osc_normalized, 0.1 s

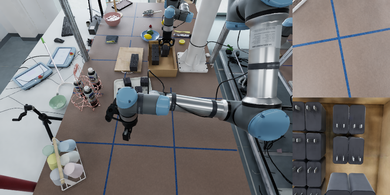R 246 -29 125, 0 12 -99, -100 -2 0, 65. L 468 798 255, 4 -3 -100, -20 -98 2, 88. Camera 373 1117 1008, 2 -57 -82, -100 -4 0

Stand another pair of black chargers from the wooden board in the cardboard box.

[0.000, -0.006, -0.100, 0.000, 0.000, 0.000, 0.42, 0.000, 0.000, 0.000, 0.000, 0.000, 0.000, -1.00]
